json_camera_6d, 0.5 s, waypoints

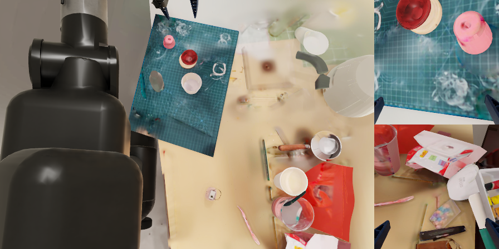R 125 465 712, 77 -10 63, 26 95 -17, 101. L -21 -390 954, 25 65 72, -90 -11 41, 101. Camera 955, 0 -17 -99
{"right": {"position": [0.125, 0.465, 0.712], "rotation": [0.576, -0.298, -0.761, 0.265, 0.949, -0.171], "gripper": 0.101}, "left": {"position": [-0.021, -0.390, 0.954], "rotation": [-0.345, 0.753, -0.560, -0.905, -0.108, 0.412], "gripper": 0.101}}

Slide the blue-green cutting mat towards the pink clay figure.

{"right": {"position": [0.125, 0.465, 0.712], "rotation": [0.576, -0.298, -0.761, 0.265, 0.949, -0.171], "gripper": 0.101}, "left": {"position": [-0.161, -0.297, 0.936], "rotation": [-0.492, 0.633, -0.598, -0.784, -0.024, 0.620], "gripper": 0.101}}
